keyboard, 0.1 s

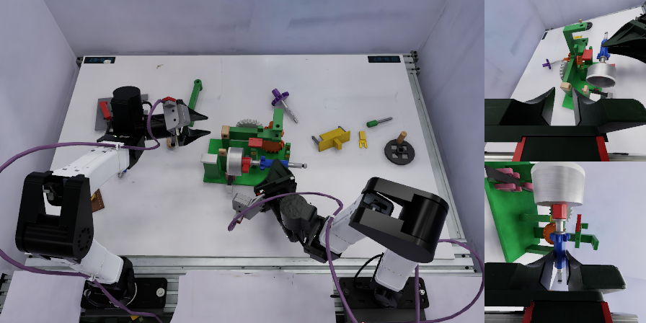R 63 831 443, -42 16 90, 1 -98 18, 21. L -109 762 527, 95 17 26, 20 32 -93, 34. Camera 955, -2 88 48, 100 2 0

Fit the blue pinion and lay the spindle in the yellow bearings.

R> w2 x21
